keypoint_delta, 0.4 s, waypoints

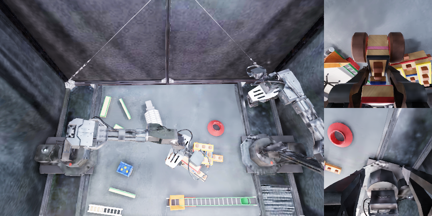R 414 824 382, 0 100 0, 94 0 35, 59. L 69 931 147, 20 95 -25, 54 11 83, 31. Camera 1056, -2 92 40, 100 2 0

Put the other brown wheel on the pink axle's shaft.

R499500500496501500505500503 L500541484486496484514508540
